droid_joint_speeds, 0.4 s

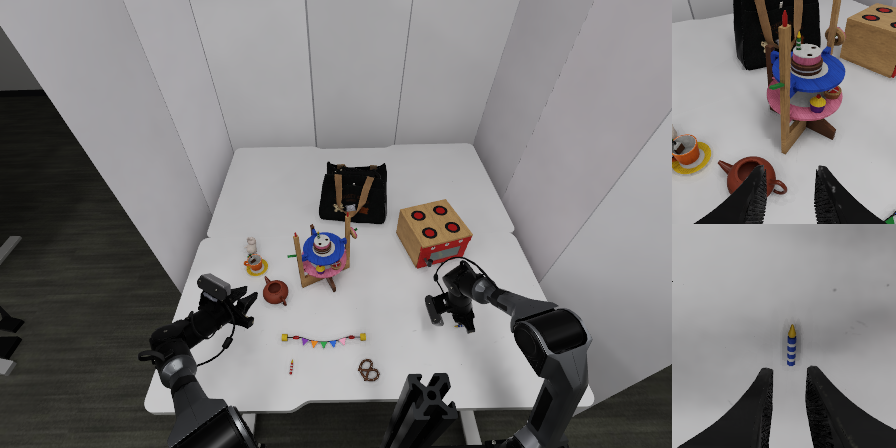R joints 14 107 -66 -19 55 -70, 331 -262 67, 3 -25 -97, 99 13 0, 19. L joints 39 65 -38 -75 63 107, 303 305 254, 77 -46 -44, -51 -86 -1, 27. Camera -129 78 961, 68 1 -73, 0 -100 -2

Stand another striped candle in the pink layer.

[-0.08, 0.18, 0.07, -0.07, -0.25, 0.04, 0.80, 0.00, 0.00, 0.00, 0.00, 0.00, 0.00, 0.73]
